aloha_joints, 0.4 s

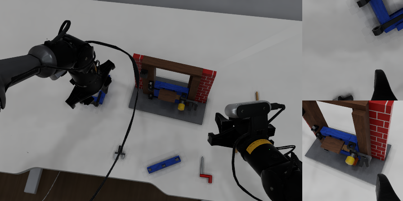R joints 30 81 -18 6 -22 9, 282 -151 190, 70 36 -62, 33 -93 -17, 27. L joints -22 112 -66 0 44 -77, 332 167 111, 3 -7 -100, 82 -56 6, 35. Camera 5 -17 886, 39 5 -92, 13 -99 0
[-0.376, 1.957, -1.147, 0.000, 0.775, -1.345, 0.35, 0.525, 1.407, -0.315, 0.104, -0.384, 0.156, 0.27]

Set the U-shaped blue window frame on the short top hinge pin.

[-0.166, 2.099, -1.208, -0.182, 0.743, -1.498, 0.35, 0.525, 1.407, -0.315, 0.104, -0.384, 0.156, 0.27]
